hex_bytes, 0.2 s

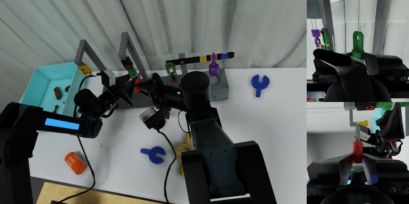R -162 454 327, -90 2 43, 1 100 -3, 16. L -222 549 447, 74 0 67, -67 1 74, 26. Camera 705, -22 84 50, 97 26 0

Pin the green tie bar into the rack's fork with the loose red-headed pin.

800800800800800800FFF7E97FB805800800800FFF
